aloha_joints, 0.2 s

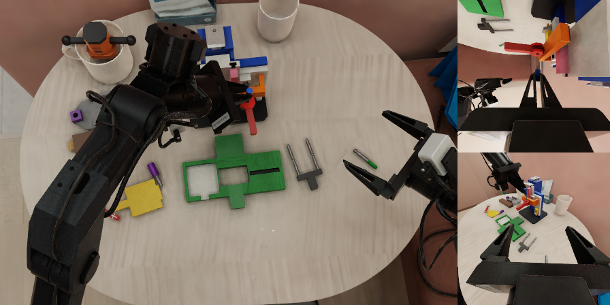R joints -2 104 -21 -68 48 -13, 361 -210 174, 66 73 -20, 74 -67 -1, 96. L joints -29 136 -124 35 -30 -145, 457 -17 168, 26 -72 -64, 95 30 4, 10. Camera 159 26 910, 26 -1 -97, -6 -100 0
[-0.505, 2.382, -2.172, 0.610, -0.522, -2.530, 0.10, -0.041, 1.811, -0.368, -1.185, 0.842, -0.224, 0.95]

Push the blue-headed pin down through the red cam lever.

[-0.503, 2.369, -2.140, 0.576, -0.526, -2.532, 0.00, -0.041, 1.811, -0.368, -1.185, 0.842, -0.224, 0.96]
